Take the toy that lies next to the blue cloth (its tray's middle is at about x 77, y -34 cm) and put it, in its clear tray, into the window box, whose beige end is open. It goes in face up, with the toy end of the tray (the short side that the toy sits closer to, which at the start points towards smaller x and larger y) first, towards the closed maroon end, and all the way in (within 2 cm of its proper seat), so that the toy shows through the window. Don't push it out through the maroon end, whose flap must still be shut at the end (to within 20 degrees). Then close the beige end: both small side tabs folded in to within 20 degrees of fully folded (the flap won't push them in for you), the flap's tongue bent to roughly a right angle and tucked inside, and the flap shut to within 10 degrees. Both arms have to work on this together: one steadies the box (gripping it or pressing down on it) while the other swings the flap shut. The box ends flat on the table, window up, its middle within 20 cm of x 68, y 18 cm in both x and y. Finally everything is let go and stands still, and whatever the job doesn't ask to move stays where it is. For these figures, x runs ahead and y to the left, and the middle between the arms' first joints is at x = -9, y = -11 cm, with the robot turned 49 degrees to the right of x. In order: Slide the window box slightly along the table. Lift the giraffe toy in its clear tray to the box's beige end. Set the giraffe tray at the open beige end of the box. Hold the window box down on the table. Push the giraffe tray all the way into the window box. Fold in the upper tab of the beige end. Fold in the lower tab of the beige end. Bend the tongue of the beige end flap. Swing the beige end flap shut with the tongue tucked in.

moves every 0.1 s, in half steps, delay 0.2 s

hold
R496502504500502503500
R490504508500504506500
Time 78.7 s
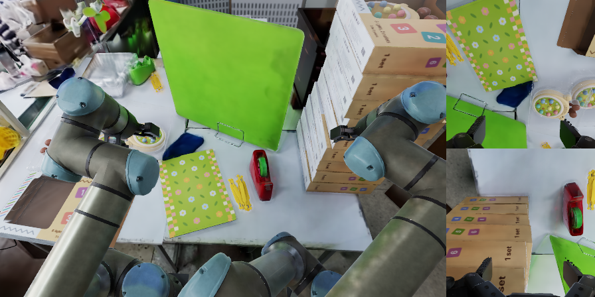C551 R585645373503588547400499508088 L429646381503589546400501505088

R486508512500506508500
R481510515502508510500
R477512520502512513500
R470512521502514515500
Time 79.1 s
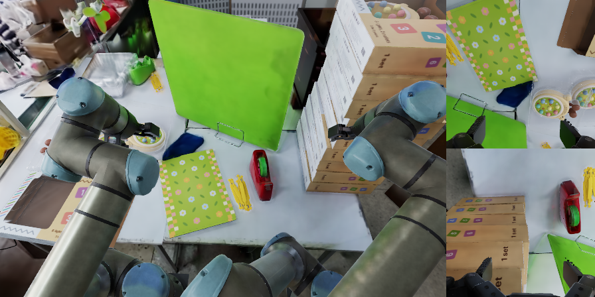C551 R583646374501588548401496511088 L429646381503589546400501505088

R466516523502514518500
R460518526501516520500
R456520528501518523500
R449520530500520524500
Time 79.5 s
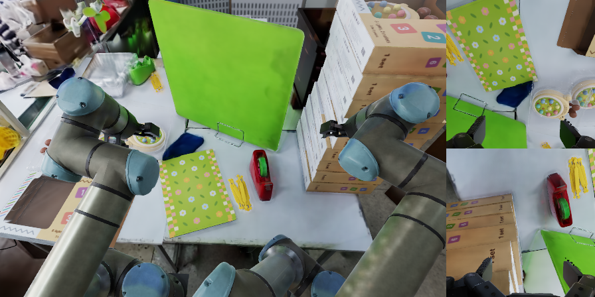C551 R578648378497587549403486519088 L429646381503589546400501505088

R445522528499520526500
R438524527497522527500
R433526526495522530500
R429528525496524531500
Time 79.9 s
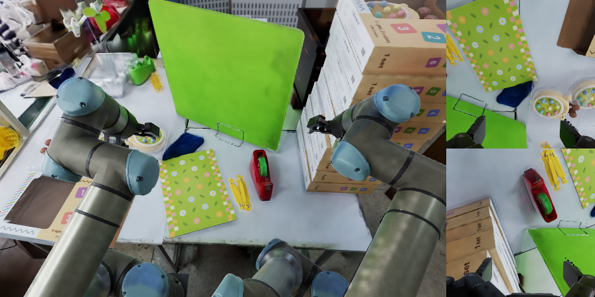C551 R568652383490586550409471531088 L429646381503589546400501505088

R425530524493524532500
R420530520492526533500
R416530519489526533500
R413532513488526535500
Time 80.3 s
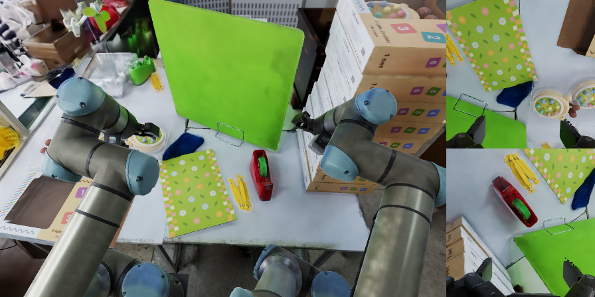C551 R555657388480585549423456546088 L429646381503589546400501505088

R408532509486526533500
R408532504483526533500
R405532501482526532500
R405534495479524532500
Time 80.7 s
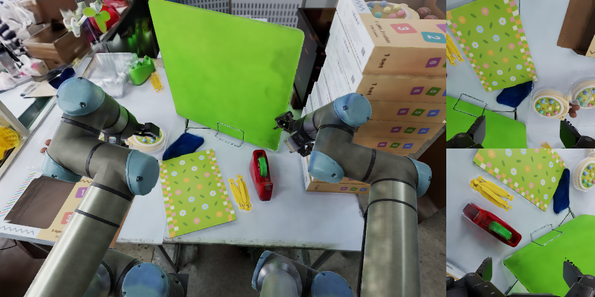C551 R539663390470583546443445561088 L429646381503589546400501505088

R403534491479524532500
R404532487478524531500
R404532481476526530500
R407532475473524527500
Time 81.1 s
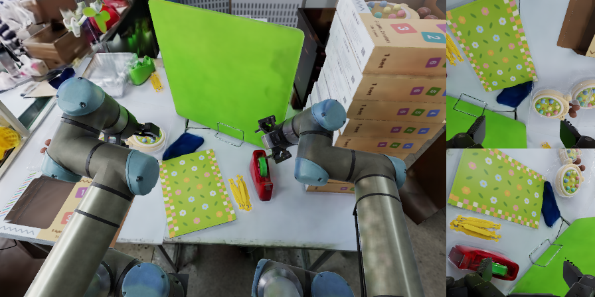C551 R522669389460582541465445576088 L429646381503589546400501505088

R408532471473524527500
R412530469473522524500
R415530466473522524500
R420528463473520521500
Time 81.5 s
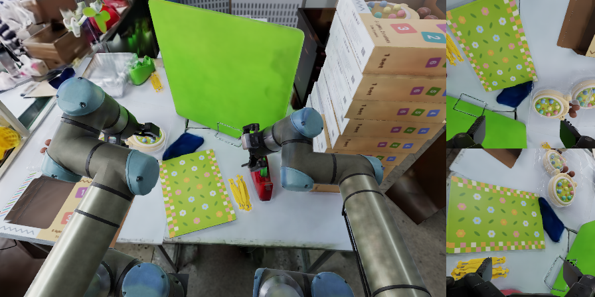C551 R504675384452580535487454588088 L429646381503589546400501505088

R423528460473518518500
R428526460474518517500
R431524460473516516500
R438522461475516515500
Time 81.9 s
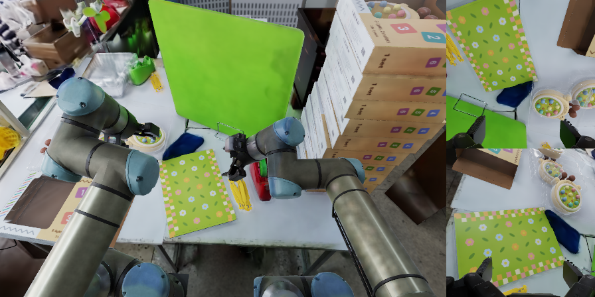C551 R488680376444579527506472596088 L429646381503589546400501505088

R444520461477514511500
R451518464479514511500
R457516467481512510500
R463514469482510508500
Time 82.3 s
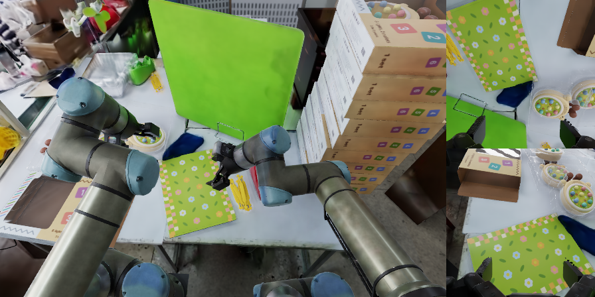C551 R479684370441578521516486598088 L429646381503589546400501505088

R470512473485508505500
R476510479489506503500
R482508484492504503500
R488504489
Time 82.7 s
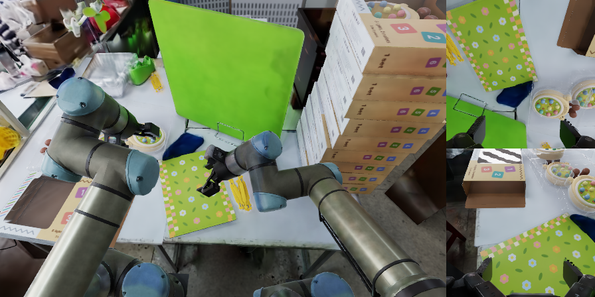C551 R472686365438577517523497597088 L429646381503589546400501505088

R494502497
hold
hold
hold
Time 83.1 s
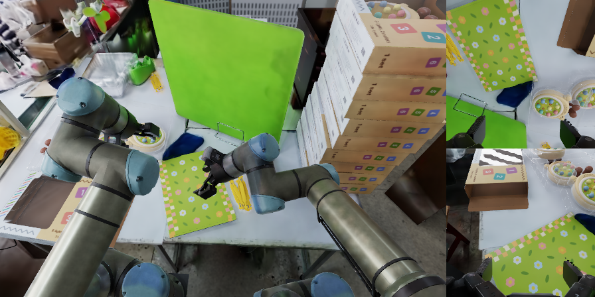C551 R470687363438577515524500597088 L429646381503589546400501505088

hold
R495498506
R479496524
R454494548501498501500
R426498571503498503500
R398506586503496505500
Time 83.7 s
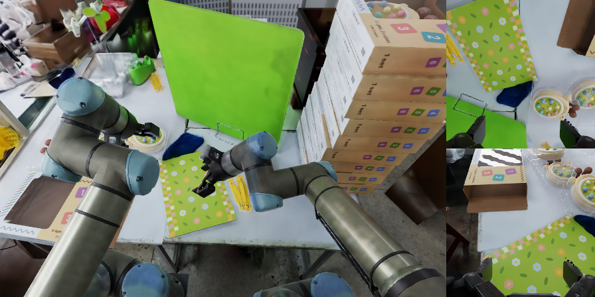C551 R468686366437577515524500597088 L429646381503589546400501505088

R372520595503496505500
R347536596502496507500
R325558587503496508500
R311580573502496510500
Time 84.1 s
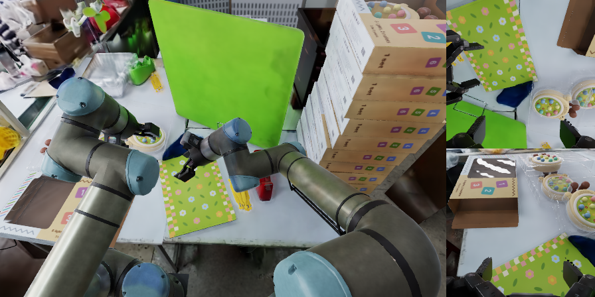C551 R445689384434574515521499598088 L429646381503589546400501505088

R306600552502494510500
R309612530499494510500
R322620507499494510500
R342618490499496510500
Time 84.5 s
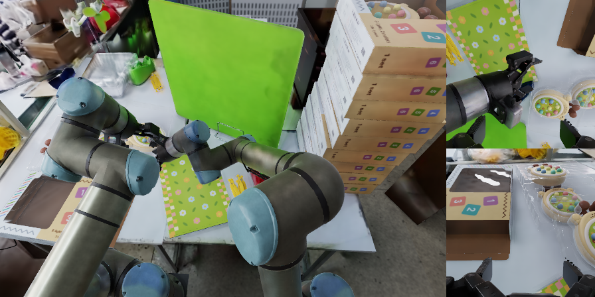C551 R414703394430570514518498598088 L429646381503589546400501505088

R369608479500496508500
R402586477499498507500
R441556482
R475526491
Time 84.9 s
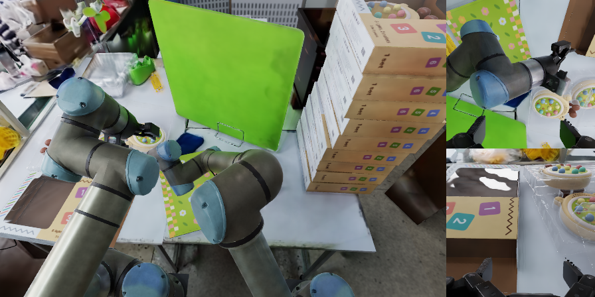C551 R386723393425565512516500599088 L429646381503589546400501505088

R496506499
hold
hold
hold
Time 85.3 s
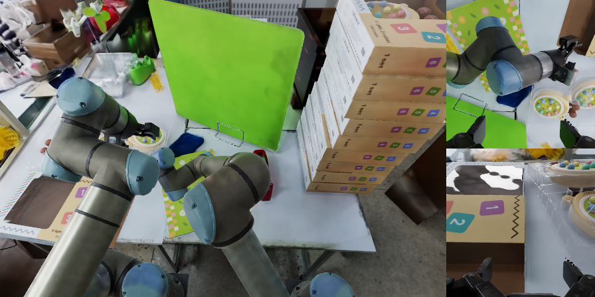C551 R381728391424564512515500599088 L429646381503589546400501505088

R492510500500500500460
R485518502500500500460
R476524503500500500460
R477524501500500500476
R483516501500500500493
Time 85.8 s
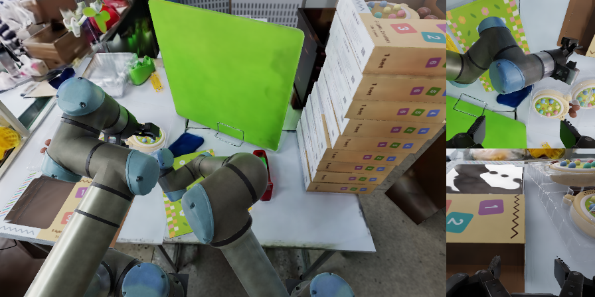C551 R379730391424564512515500599061 L429646381503589546400501505088

R483516501
R482516502
R482518502
R485516502500500500494
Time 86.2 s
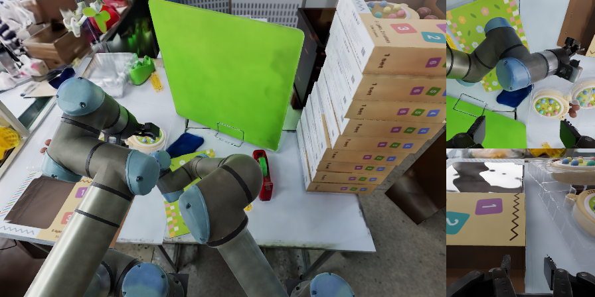C551 R376733392424564512515500599045 L429646381503589546400501505088

R485514502500500500494
R483514501500500500494
R485512502
R487512502
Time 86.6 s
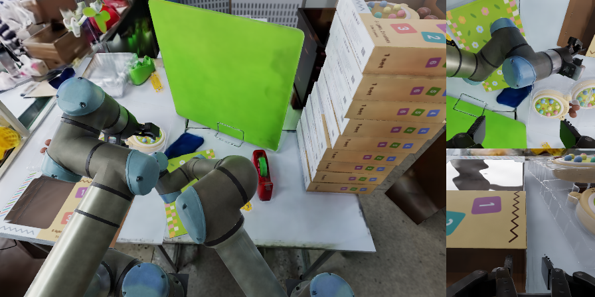C551 R373735392424564512515500599039 L429646381503589546400501505088

R489512501
R490510499
R490510499
R492508500
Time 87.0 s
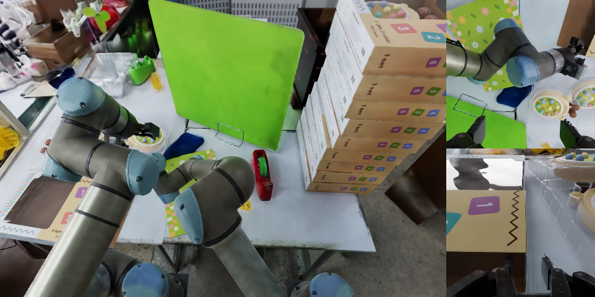C551 R370737392424564512515500599039 L429646381503589546400501505088

R492510500
R493508502
R494508500500500500494
R494506500500500500494
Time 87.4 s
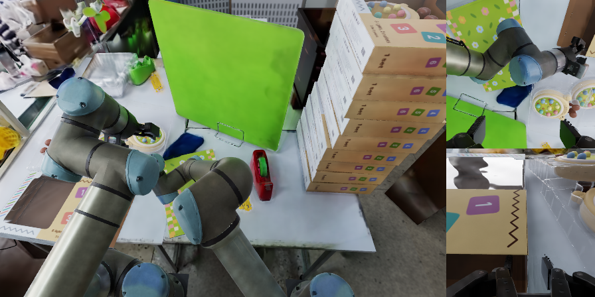C551 R369739393424564512515500599039 L429646381503589546400501505088

R494506500500500500494
R494504500
R494506500
R494506500
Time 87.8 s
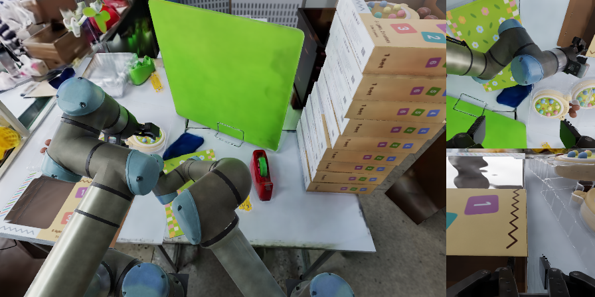C551 R368739393424564512515500599033 L429646381503589546400501505088

R496506502
R496506499
R496506499
R496506499
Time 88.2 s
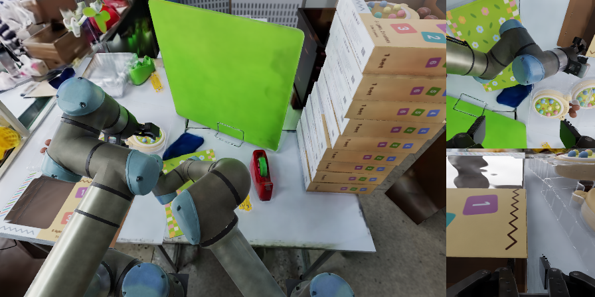C551 R367740393424564512515500599033 L429646381503589546400501505088

R496504502
R494506500
R494506500
R496506499
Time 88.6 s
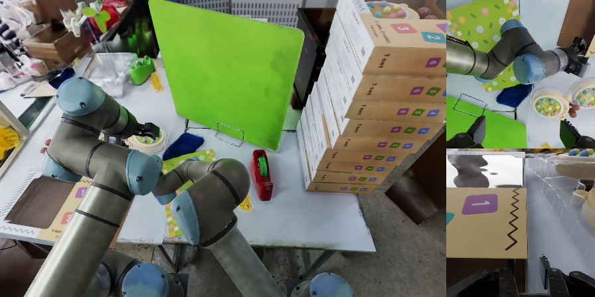C551 R366741393424564512515500599033 L429646381503589546400501505088

hold
R500502500500500500467
R500502500500500500467
R500502500500500500469
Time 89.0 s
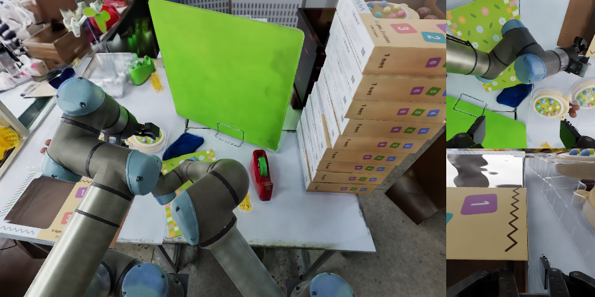C551 R366741393424564512515500599033 L429646381503589546400501505088

R500502500499500499486
hold
hold
hold
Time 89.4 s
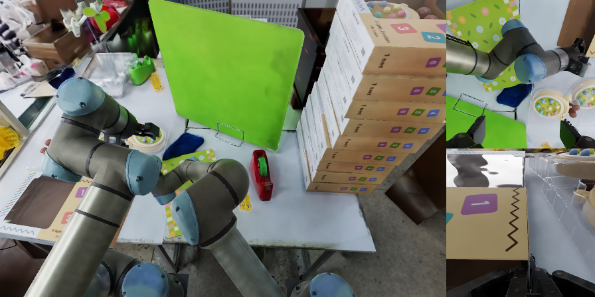C551 R366741393424564511515500599003 L429646381503589546400501505088

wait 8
R500500500500496500498
R499500499500492500498
R496500499500490500498
R497500500500492500498
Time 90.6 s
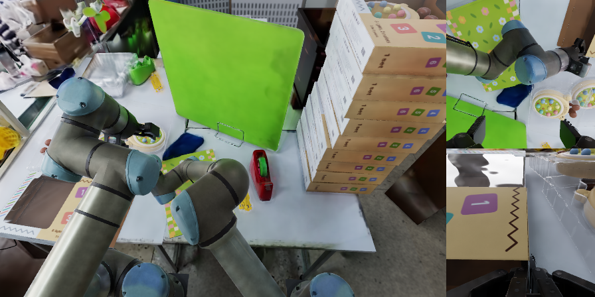C551 R366741393424564510514501599003 L429646381503589546400501505088

R496500502500492500498
R499500501500490500498
R496500502500490500498
R497500500500490500498
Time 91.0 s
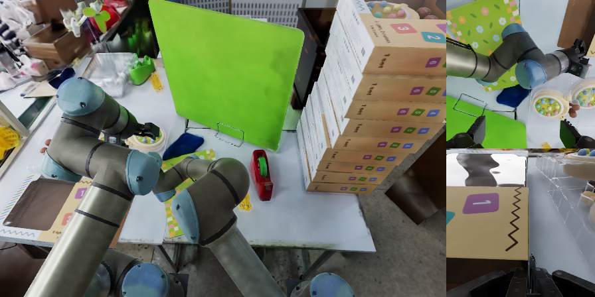C551 R365741393424565506508501600003 L429646381503589546400501505088

R496500502501490501498
R497500503501490501498
R499500501
hold
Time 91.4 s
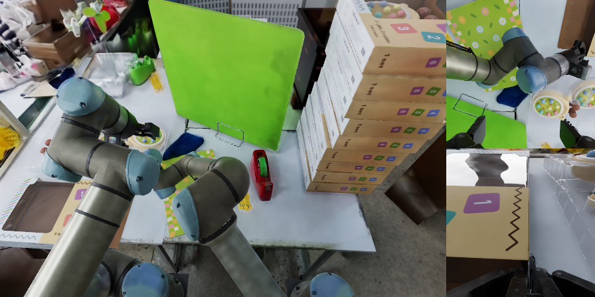C551 R364741393423564501502500600003 L429646381503589546400501505088

R500500500500500500533
R500500500500500500533
R500500500500500500532
R500500500500500500518
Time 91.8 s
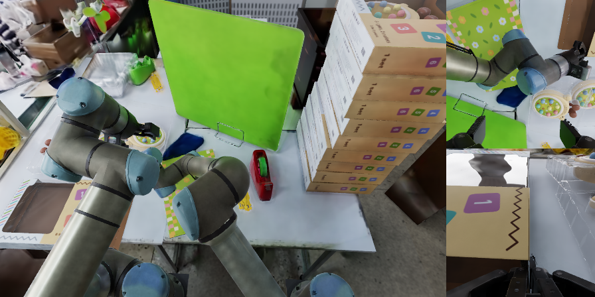C551 R364741393423564500500500600011 L429646381503589546400501505088

R500500500500500500505
hold
hold
hold
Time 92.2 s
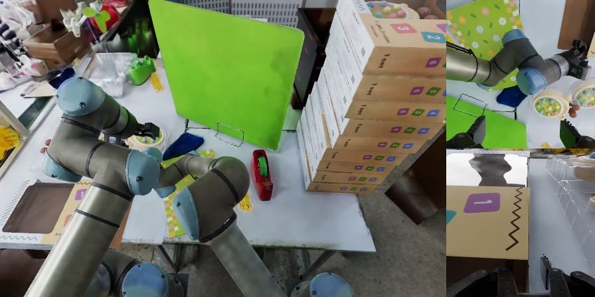C551 R364741393423564500500500600036 L429646381503589546400501505088

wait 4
R510492501500500500526
R518484500500500500526
R526476501500500500525
R523472502500500500512
R526472501
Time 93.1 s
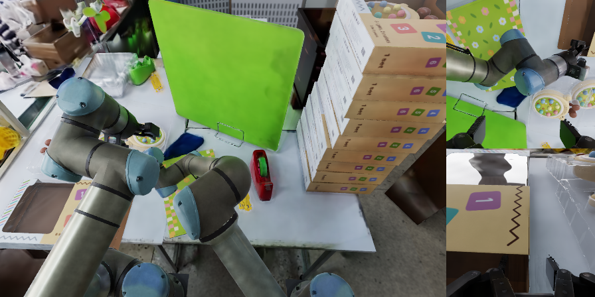C551 R366740393423564500500501600056 L429646381503589546400501505088

R523472502
R524474503501500501526
R523474502501500501526
R526472501501500501525
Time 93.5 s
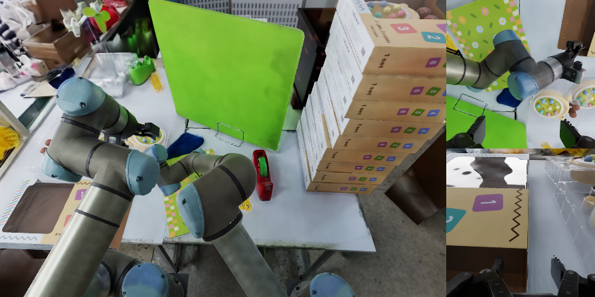C551 R371737393424565499500501600063 L429646381503589546400501505088

R524470500500500500511
R526472501
R523474502
R514482502
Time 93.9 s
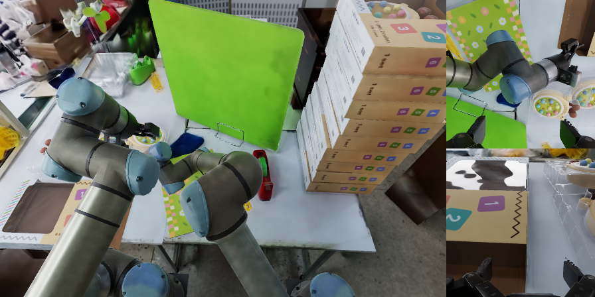C551 R375733393424564500500501600088 L429646381503589546400501505088

R506490500
R501494501
R501494501
R500492503
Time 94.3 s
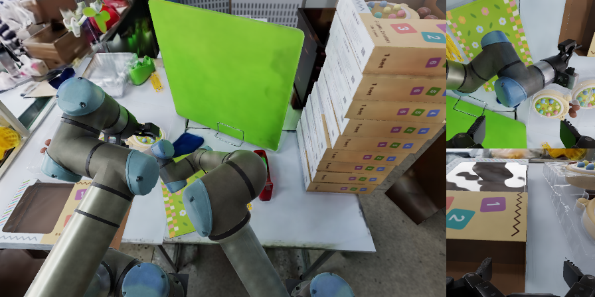C551 R378731393424565499500501600088 L429646381503589546400501505088

R499492501
R500496500
hold
hold
hold
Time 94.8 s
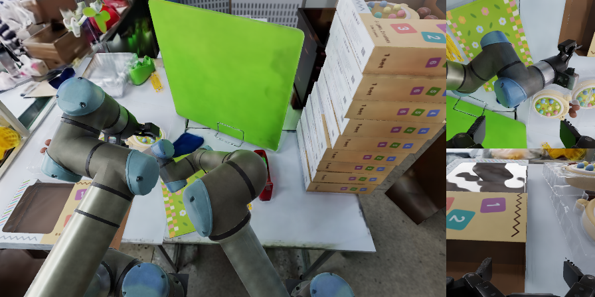C551 R378730393424564500500501600088 L429646381503589546400501505088

hold
R506492503
R526474510501502499500
R556446515501504496500
R587420519503508494500
R616400518501508493500
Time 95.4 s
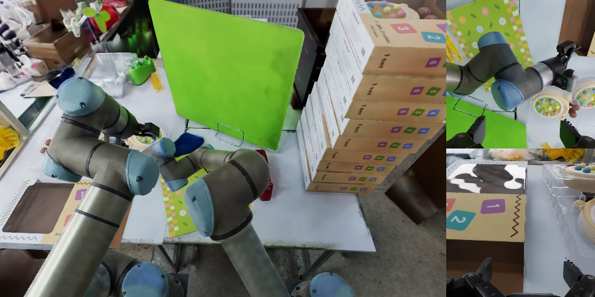C551 R382726394424565501501500600088 L429646381503589546400501505088

R638390511501510493500
R657386499500512492500
R670390481500512492500
R679400462500512492500
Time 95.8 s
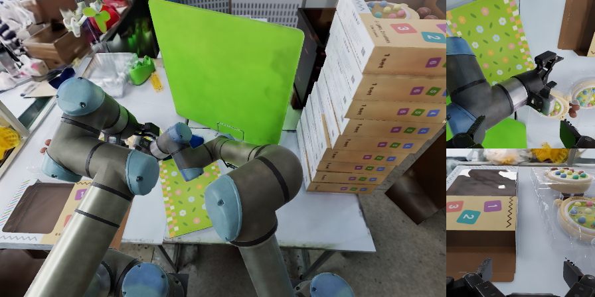C551 R402709396427568505506499600088 L429646381503589546400501505087

R678414442500512492500
R670432427500512492500
R658452416500512492500
R644472411498512493500
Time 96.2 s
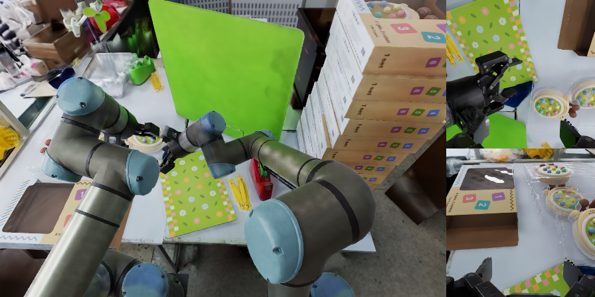C551 R435691389431572510514499599088 L429646381503589546400501505087

R624488410498510493500
R602500417497508495500
R578506428497506495500
R557510446498506496500
